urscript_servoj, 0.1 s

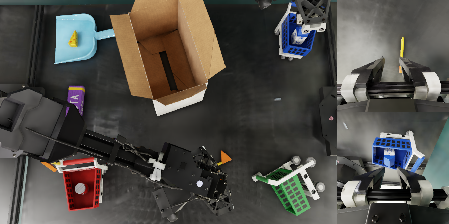R joints -49 -2 24 -7 81 -47, 228 -303 154, -8 -24 -97, 100 -2 -8, 25. L joints -17 44 -26 6 66 135, -151 -76 41, 6 -13 -99, 91 42 0, 29. Camera -165 8 802, 24 3 -97, 1 -100 -3
servoj([-0.8586, -0.0349, 0.4206, -0.1218, 1.4165, -0.8116]) # right
rq_move(161) # right
servoj([-0.3038, 0.7653, -0.4594, 0.1104, 1.1544, 2.3532]) # left
rq_move(145) # left

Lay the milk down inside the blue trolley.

servoj([-0.8647, -0.0228, 0.4800, -0.1260, 1.3592, -0.8123]) # right
rq_move(159) # right
servoj([-0.2642, 0.7557, -0.4030, 0.1030, 1.1155, 2.3892]) # left
rq_move(141) # left
